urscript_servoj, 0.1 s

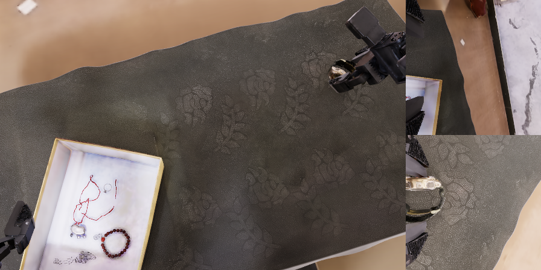R joints -72 -55 107 -60 -71 25 23, 507 -443 56, 32 19 -93, 50 -87 -1, 65. L joints 19 11 27 -154 -14 71 -55, 376 334 297, 79 -21 -58, -28 -96 -4, 82. Camera 163 13 1165, 25 -7 -97, -28 -96 0
servoj([-1.2527, -0.9647, 1.8701, -1.0400, -1.2474, 0.4321, 0.3944]) # right
rq_move(54) # right
servoj([0.3253, 0.1912, 0.4752, -2.6813, -0.2440, 1.2458, -0.9593]) # left
rq_move(0) # left

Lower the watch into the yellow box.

servoj([-1.2812, -0.9986, 1.8724, -1.1337, -1.2381, 0.4669, 0.3610]) # right
rq_move(132) # right
